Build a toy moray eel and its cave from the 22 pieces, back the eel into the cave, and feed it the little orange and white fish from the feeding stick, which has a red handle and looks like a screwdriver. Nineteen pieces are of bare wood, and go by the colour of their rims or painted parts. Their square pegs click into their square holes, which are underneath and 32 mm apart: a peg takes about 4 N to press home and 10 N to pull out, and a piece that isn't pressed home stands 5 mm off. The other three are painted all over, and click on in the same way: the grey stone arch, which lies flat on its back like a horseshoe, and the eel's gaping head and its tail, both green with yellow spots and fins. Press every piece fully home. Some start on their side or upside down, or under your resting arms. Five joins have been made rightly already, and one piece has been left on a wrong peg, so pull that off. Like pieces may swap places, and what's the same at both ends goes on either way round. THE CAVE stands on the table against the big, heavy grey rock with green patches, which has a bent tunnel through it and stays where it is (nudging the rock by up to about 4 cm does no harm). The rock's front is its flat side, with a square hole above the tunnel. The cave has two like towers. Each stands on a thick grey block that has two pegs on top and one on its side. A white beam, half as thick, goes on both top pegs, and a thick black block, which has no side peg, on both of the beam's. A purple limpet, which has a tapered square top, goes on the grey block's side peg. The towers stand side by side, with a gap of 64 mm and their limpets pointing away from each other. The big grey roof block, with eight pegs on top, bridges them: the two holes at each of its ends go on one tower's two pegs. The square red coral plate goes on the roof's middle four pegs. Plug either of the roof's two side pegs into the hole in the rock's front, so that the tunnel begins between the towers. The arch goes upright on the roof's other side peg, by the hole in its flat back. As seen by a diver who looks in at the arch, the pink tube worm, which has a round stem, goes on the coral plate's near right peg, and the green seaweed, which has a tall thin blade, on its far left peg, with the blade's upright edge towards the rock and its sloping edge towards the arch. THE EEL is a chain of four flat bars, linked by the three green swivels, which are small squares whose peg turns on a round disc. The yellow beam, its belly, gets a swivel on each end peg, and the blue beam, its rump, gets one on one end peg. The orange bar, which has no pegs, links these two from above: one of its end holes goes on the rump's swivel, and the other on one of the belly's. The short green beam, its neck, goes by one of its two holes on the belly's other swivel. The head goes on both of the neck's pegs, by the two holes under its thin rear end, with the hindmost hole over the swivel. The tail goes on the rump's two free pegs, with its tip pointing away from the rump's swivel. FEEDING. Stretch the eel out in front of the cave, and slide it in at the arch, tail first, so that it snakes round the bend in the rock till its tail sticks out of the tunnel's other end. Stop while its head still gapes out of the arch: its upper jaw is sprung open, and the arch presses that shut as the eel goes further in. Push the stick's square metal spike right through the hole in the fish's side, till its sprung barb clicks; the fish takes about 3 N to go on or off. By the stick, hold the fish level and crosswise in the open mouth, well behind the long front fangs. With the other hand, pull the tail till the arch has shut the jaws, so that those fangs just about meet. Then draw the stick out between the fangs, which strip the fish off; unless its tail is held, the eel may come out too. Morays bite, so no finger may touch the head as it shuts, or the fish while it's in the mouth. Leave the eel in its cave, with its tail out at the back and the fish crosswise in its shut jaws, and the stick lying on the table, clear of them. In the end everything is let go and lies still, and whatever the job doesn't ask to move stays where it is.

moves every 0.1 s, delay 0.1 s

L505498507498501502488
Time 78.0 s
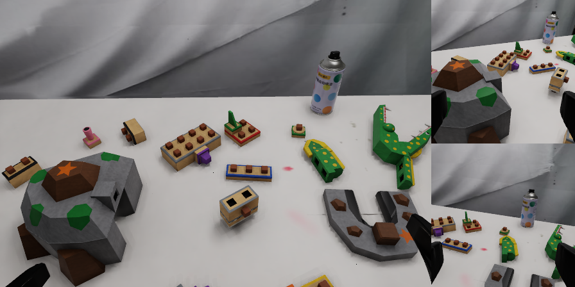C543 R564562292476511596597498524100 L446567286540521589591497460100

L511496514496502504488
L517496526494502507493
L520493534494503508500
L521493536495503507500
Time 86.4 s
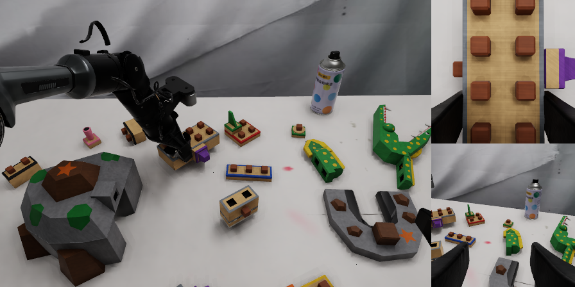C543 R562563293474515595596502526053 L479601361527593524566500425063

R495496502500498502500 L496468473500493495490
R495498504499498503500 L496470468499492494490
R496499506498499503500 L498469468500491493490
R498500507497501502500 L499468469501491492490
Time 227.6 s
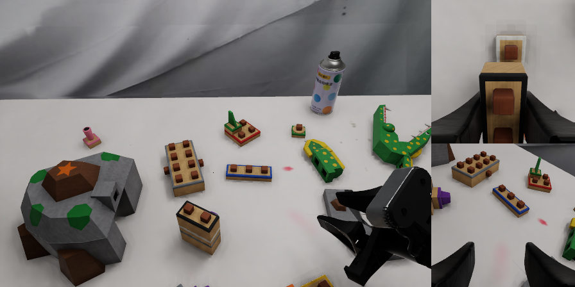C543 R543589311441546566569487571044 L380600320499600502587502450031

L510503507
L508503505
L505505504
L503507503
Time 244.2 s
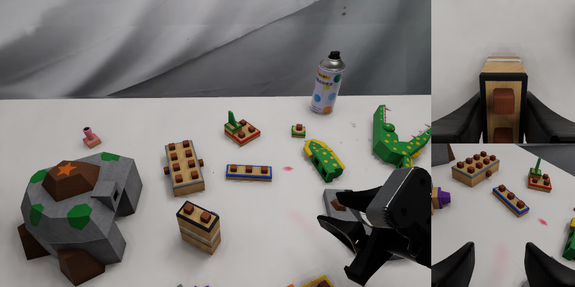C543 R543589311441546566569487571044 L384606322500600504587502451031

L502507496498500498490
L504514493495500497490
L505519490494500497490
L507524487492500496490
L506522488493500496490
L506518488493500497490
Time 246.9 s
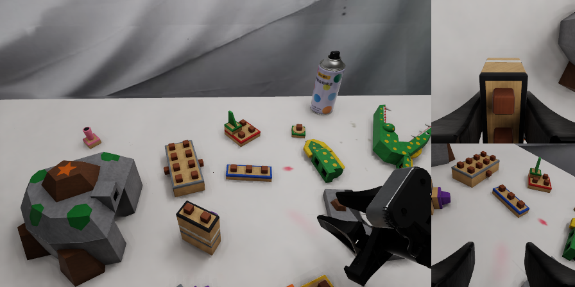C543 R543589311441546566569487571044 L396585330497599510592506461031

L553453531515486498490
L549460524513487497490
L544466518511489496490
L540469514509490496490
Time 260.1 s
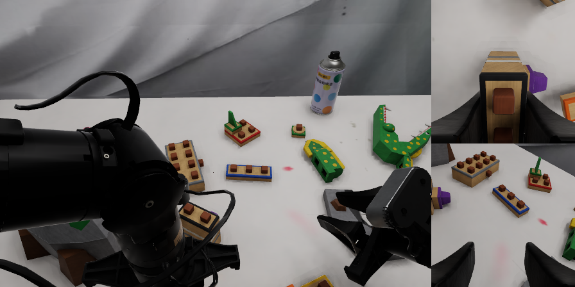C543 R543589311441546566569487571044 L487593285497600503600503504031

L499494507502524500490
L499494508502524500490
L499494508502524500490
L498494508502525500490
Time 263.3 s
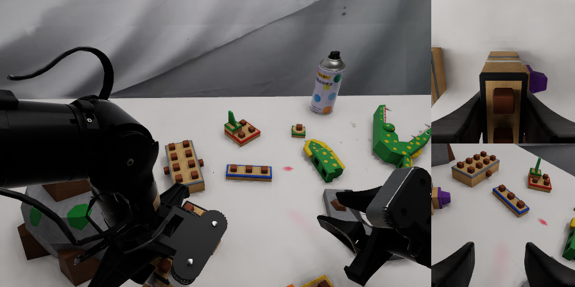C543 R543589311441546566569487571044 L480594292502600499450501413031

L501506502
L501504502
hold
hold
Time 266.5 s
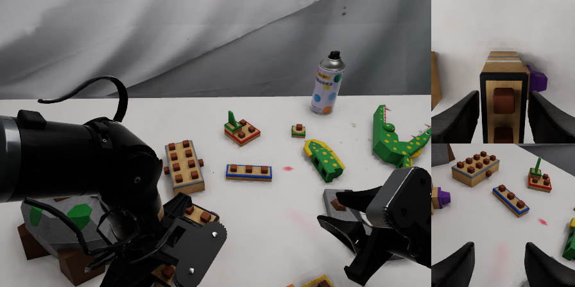C543 R543589311441546566569487571044 L480599292503600499449501414043

L501456505501495500500
L503459511502488500500
L503466516502482500500
L504477520503477499500
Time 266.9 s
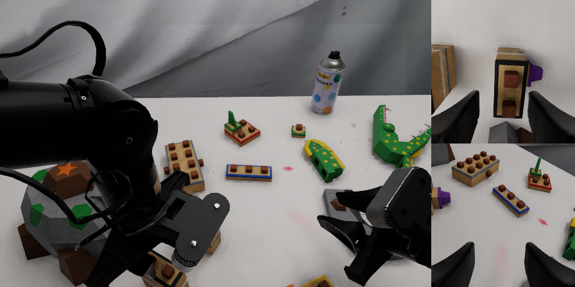C543 R543589311441546566569487571044 L481588294504600500456502410043

L504484523503476499500
L504490524503475499500
L504493524503475499500
L504495524503475499537
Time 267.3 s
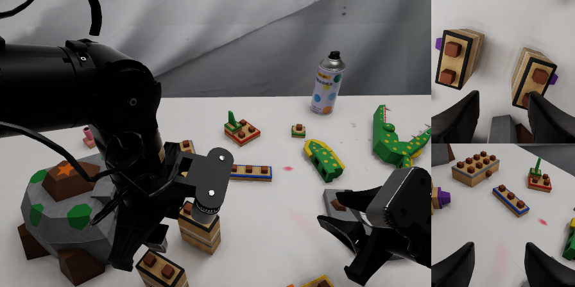C543 R543589311441546566569487571044 L484584301506600505481506402043

L504495524503476498537
L503495525503476498523
L503495525503475498505
L502495525503475498500
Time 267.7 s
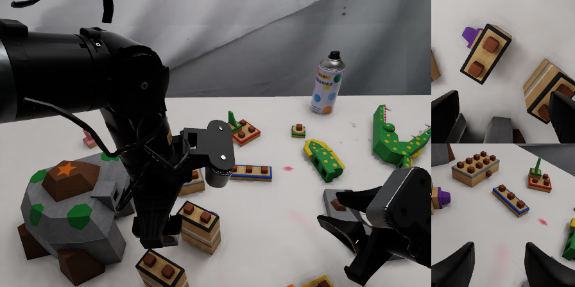C543 R543589311441546566569487571044 L486583307506599508508508401079

L502495525503475498500
L501496525502475498500
L501496525502475498500
L500497525502475498500
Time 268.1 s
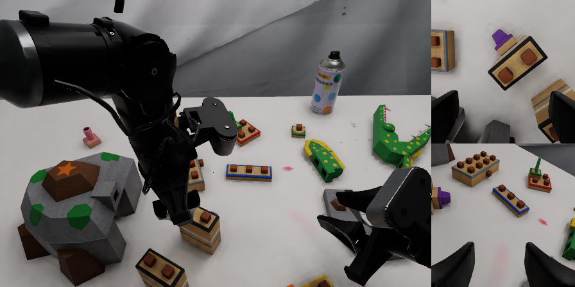C543 R543589311441546566569487571044 L487583316506599513538509408079

L500498525502475498500
L499498524502475498500
L499498524502475498500
L498499524502475498500
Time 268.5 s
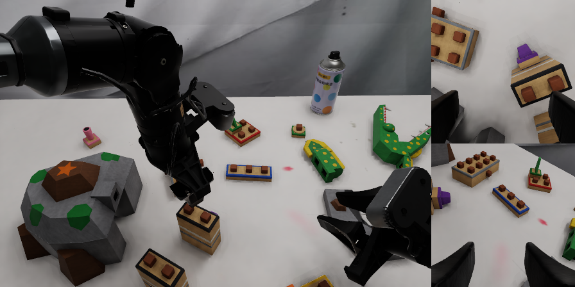C543 R543589311441546566569487571044 L488584322505599515559509420079

L497499524502475498500
L497500524502475498500
L497500524502476498500
L496500524502476497500
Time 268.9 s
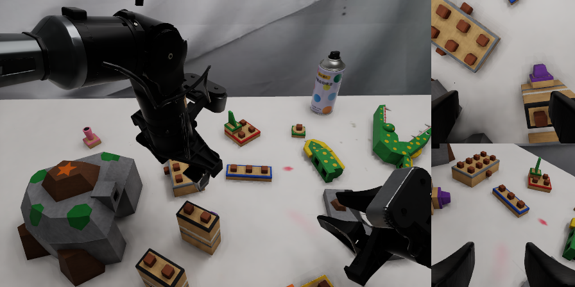C543 R543589311441546566569487571044 L488585330502598517581508442079

L496501524502475497500
L495501524502475497500
L495502524502475497500
L495502524502475497500
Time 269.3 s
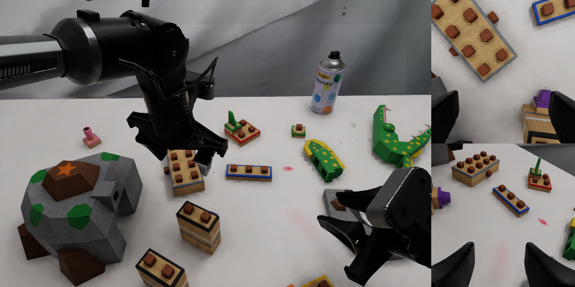C543 R543589311441546566569487571044 L487587336501598518593506462079

L495502524502475497500
L494503524502475498500
L493504523502475498500
L493505523502475497500
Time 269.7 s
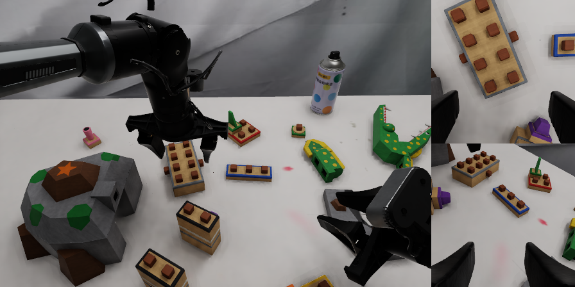C543 R543589311441546566569487571044 L486590343499598519599503489079

L492506523502476497500
L494502517502483498500
L495503515502487499500
L496503513502489500500
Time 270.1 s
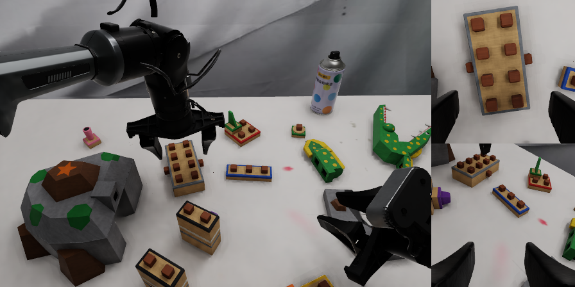C543 R543589311441546566569487571044 L485593349497598519599500514079

L496504513502490500500
L496504512501491500500
L496501510501493500500
L497501508501495501500
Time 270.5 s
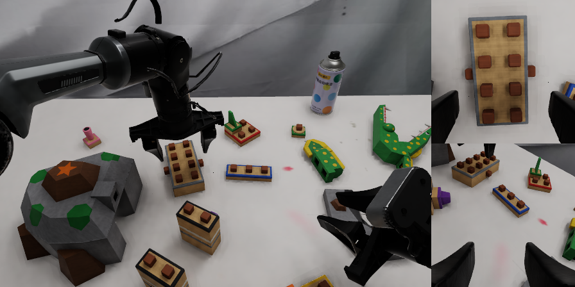C543 R543589311441546566569487571044 L484596352496598519597500523079

L497502506500497502500
L497503505
L496503504
L497500504
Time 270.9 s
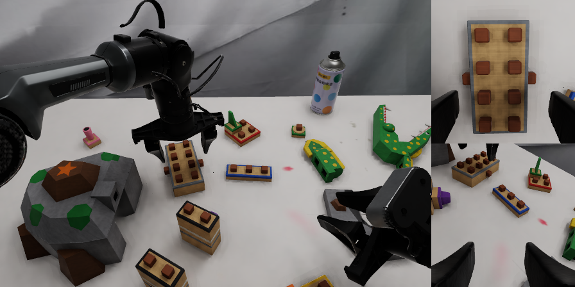C543 R543589311441546566569487571044 L484599352495598518597500525079

L497498504
L496497503
L497496504
L497496504
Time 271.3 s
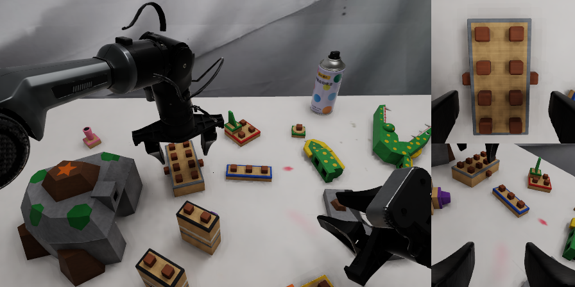C543 R543589311441546566569487571044 L484599352495598518597501525079

L497496503
L498497502
L499498501
hold
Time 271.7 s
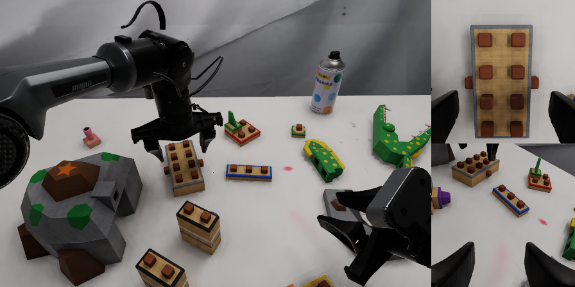C543 R543589311441546566569487571044 L483598354494598519597501525079

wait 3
L500507501
L500513502
L499514502
L499516502
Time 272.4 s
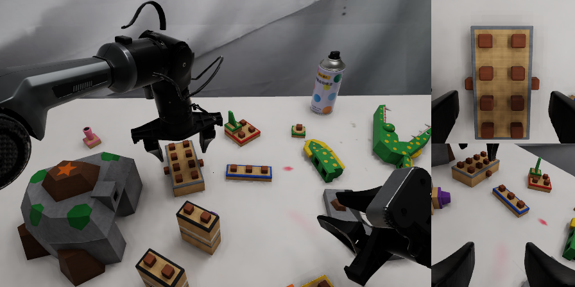C543 R543589311441546566569487571044 L483599354494598519597501526079

L499517502
L499516502
L499515501
L499514501
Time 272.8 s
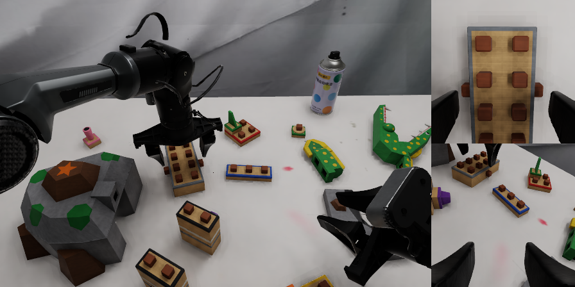C543 R543589311441546566569487571044 L483603355494598519597501526079

L499514501
L499513502
L499511501499500501494
L499508500499500501494
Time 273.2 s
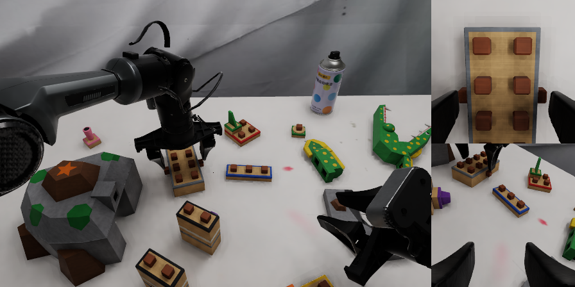C543 R543589311441546566569487571044 L483606355493598518597502526077

L500505500
hold
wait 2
L500501500500500500494
L500501500500500500494
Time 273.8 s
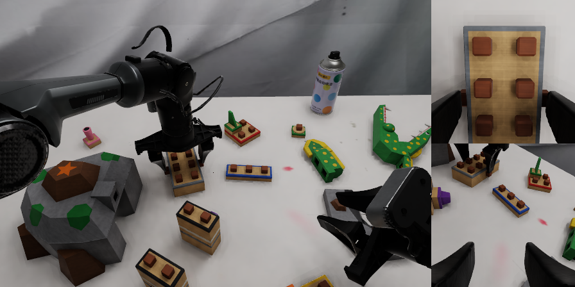C543 R543589311441546566569487571044 L482607355493598518597503526073

hold
hold
hold
hold
L501500500500500500483
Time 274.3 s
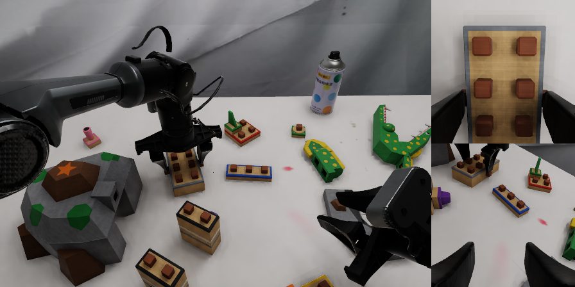C543 R543589311441546566569487571044 L482607355493598518597503526069

L501500500500500500483
L500500500500500500490
L500500500500500500490
L500500500500500500490
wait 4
L500490500
L500481499
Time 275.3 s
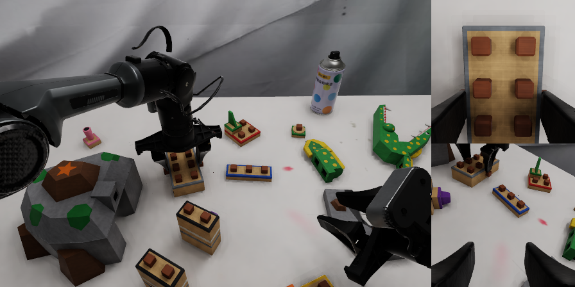C543 R543589311441546566569487571044 L482607355493598518597503526063

L505464495502503498490
L509449491504506497490
L516440479506513496490
L520438466506519496490
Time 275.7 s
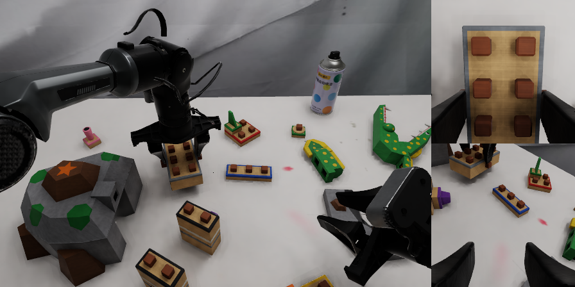C543 R543589311441546566569487571044 L483598354493598519597502524063

L521446452504523498490
L520454445502525499490
L514466447501523500490
L509475450500521500490
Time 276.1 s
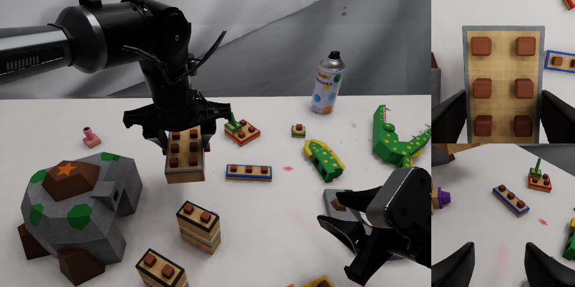C543 R543589311441546566569487571044 L488581341500597525600500501063

L506481456499518500490
L503487457498517501490
L501491455498518501490
L499493455498517502490
